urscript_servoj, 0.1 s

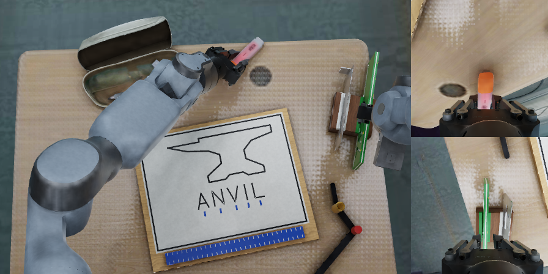R joints 50 64 -138 96 -13 -3 -17, 498 -304 112, 30 -8 -95, 25 97 0, 22. L joints 1 -83 73 -35 106 -10 -10, 683 -57 13, 49 -50 -71, 72 69 1, 25. Camera 110 50 1324, 28 -1 -96, -4 -100 0
servoj([0.8704, 1.1129, -2.4048, 1.6711, -0.2191, -0.0440, -0.2949]) # right
rq_move(201) # right
servoj([0.0103, -1.4452, 1.2734, -0.6045, 1.8457, -0.1700, -0.1781]) # left
rq_move(193) # left

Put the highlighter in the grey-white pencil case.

rq_move(199) # right
servoj([-0.0328, -1.3849, 1.2622, -0.7289, 1.8335, -0.2086, -0.1326]) # left
rq_move(222) # left
